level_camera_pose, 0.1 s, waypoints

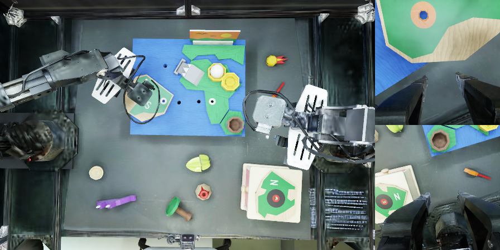R 194 571 23, -20 98 3, 27 2 96, 33. L -211 754 172, -2 100 2, -55 1 -84, 35. Camera 861, -2 100 5, 100 2 0
R548643256480598503527502596033 L447688293498600502445501416035

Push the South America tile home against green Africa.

R548643256480598503527502596034 L448689292498600502445501417035
